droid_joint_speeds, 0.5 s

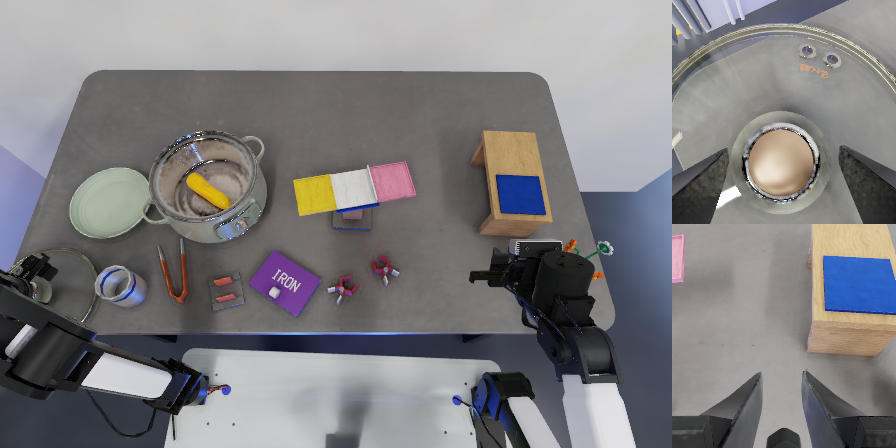R joints 4 39 44 -42 1 1, 247 -287 201, 77 3 -64, 4 -100 0, 24. L joints 65 99 61 -21 2 -1, 174 669 58, 21 45 -87, 91 -42 0, 69. Camera -2 10 855, 41 1 -91, 4 -100 0

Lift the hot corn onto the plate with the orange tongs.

[0.00, 0.00, 0.00, 0.00, 0.00, 0.00, 0.72, -0.02, -0.48, 0.07, -0.59, 0.02, 0.04, 0.26]
